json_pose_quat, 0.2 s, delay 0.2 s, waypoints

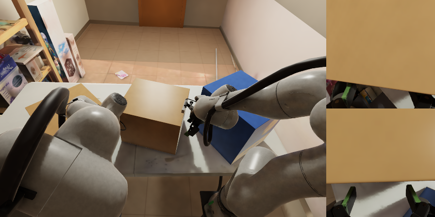R 356 -150 152, 10 41 -91, 96 -26 -1, 91. L 279 356 152, 0 57 -82, 63 -64 -44, 90. Camera -230 22 919, 69 -4 -72, -1 -100 5
{"right": {"position": [0.356, -0.150, 0.152], "rotation": [0.136, -0.777, -0.592, -0.167], "gripper": 0.091}, "left": {"position": [0.279, 0.356, 0.152], "rotation": [0.280, -0.901, -0.317, -0.098], "gripper": 0.090}}

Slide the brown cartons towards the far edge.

{"right": {"position": [0.359, -0.142, 0.151]}, "left": {"position": [0.289, 0.369, 0.161], "rotation": [0.279, -0.901, -0.318, -0.098]}}
